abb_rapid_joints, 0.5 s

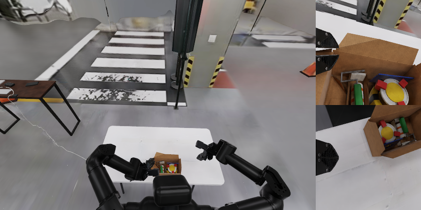R joints -101 -77 104 -123 -43 54 46, 402 -284 227, 10 29 -95, 95 -33 0, 0. L joints -104 40 -147 -132 59 26 52, 404 92 142, 71 -37 -60, -69 -19 -70, 15. Camera -52 58 1299, 70 1 -71, 3 -100 2
T_ROB_R: MoveAbsJ [-100.6,-77.2,103.9,-122.8,-42.7,53.9,46.3], vmax, fine, tool0;
T_ROB_R: g_MoveTo 0.0;
T_ROB_L: MoveAbsJ [-104.2,39.7,-147.3,-132.1,58.8,26.4,52.1], vmax, fine, tool0;
T_ROB_L: g_MoveTo 15.2;

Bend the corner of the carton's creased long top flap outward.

T_ROB_L: MoveAbsJ [-118.9,46.4,-150.3,-143.7,63.8,30.2,43.9], vmax, fine, tool0;
T_ROB_L: g_MoveTo 15.9;
